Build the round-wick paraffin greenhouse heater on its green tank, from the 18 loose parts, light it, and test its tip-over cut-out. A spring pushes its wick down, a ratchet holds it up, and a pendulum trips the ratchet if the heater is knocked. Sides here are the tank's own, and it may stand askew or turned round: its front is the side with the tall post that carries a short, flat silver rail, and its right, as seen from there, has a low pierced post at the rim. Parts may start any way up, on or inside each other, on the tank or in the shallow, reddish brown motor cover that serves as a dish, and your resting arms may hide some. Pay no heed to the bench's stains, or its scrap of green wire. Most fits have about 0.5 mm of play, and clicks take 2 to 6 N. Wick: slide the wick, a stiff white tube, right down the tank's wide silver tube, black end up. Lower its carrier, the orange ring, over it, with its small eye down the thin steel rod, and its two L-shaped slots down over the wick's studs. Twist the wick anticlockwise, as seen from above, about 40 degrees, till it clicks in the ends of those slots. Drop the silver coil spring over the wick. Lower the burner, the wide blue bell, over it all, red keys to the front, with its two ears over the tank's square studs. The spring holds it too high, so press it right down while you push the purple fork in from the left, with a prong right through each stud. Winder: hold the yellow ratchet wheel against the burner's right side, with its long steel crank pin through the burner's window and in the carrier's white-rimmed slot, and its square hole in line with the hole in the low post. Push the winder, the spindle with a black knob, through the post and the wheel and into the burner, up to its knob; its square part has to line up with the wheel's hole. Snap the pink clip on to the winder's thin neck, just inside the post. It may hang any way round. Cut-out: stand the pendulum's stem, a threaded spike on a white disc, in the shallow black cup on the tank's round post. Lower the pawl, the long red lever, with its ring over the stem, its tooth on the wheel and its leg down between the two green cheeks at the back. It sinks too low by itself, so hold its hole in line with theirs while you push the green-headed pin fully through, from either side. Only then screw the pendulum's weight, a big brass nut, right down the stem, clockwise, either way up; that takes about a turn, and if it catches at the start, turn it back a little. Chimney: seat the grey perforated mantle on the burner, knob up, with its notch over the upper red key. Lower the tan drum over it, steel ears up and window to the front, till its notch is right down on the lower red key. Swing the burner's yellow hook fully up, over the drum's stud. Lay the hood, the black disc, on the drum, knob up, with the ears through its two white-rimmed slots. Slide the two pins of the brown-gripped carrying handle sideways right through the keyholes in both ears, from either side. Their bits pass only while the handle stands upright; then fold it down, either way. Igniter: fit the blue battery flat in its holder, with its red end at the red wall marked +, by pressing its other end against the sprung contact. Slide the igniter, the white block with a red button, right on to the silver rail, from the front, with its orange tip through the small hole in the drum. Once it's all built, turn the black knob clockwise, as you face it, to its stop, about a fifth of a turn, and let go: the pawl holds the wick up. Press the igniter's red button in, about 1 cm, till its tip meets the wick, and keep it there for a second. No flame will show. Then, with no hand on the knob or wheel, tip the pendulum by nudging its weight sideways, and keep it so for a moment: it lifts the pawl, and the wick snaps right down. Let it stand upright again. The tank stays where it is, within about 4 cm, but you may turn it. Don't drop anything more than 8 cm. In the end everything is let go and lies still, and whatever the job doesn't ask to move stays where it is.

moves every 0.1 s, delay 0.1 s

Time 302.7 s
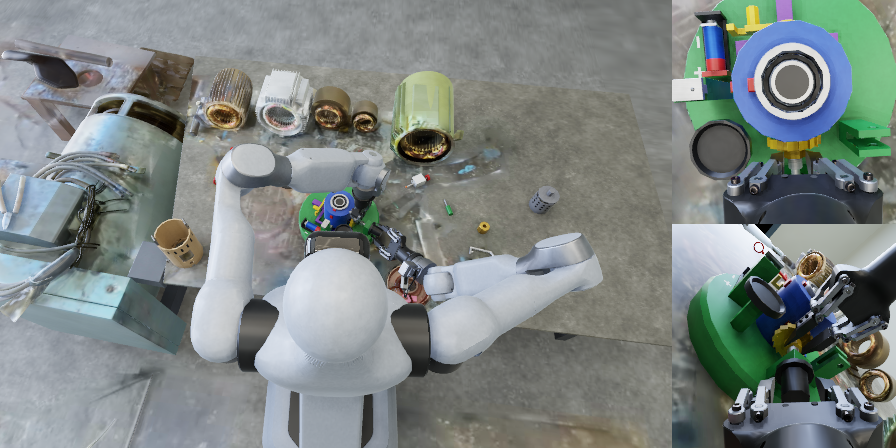C562 R539802406443531576531422555047e635707332 L529804414499600501554500584024e453691381

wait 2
R502500496
R505498494
R506498492
R505498494
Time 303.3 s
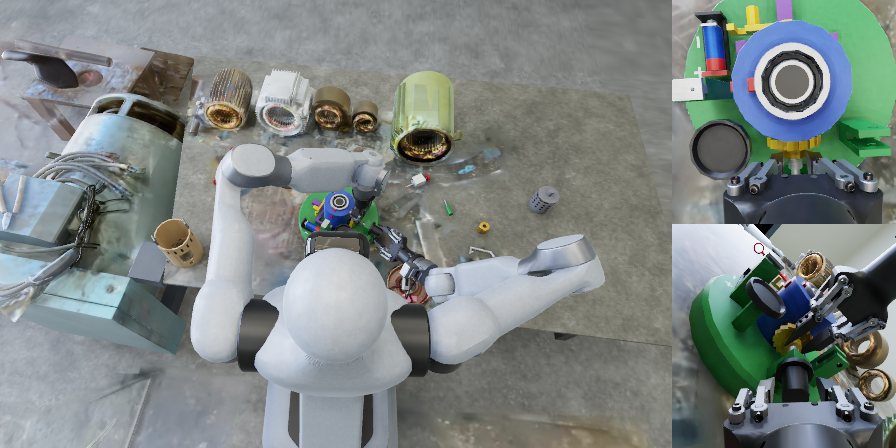C562 R540802404443531576531422555048e636707331 L529804414499600501554500584024e453691381

R504498494
R504498494
R503499494
R503499495
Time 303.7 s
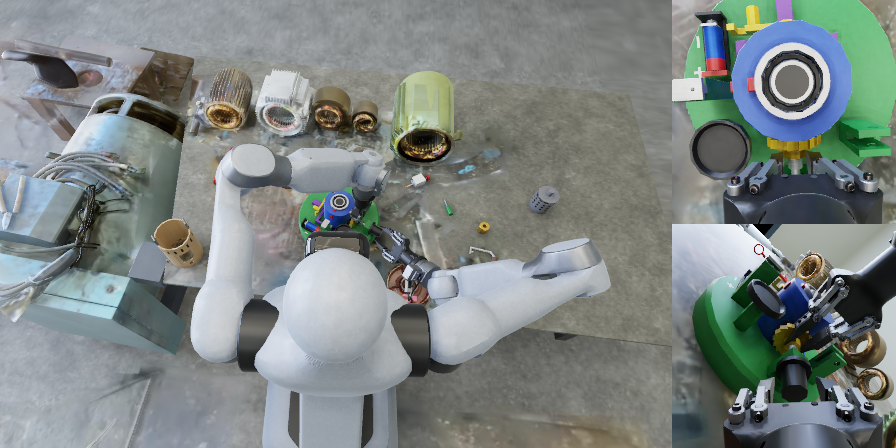C562 R542801403443531576531422555048e637706328 L529804414499600501554500584024e453691381

R503499496
R503499496
R503499496
R503499495
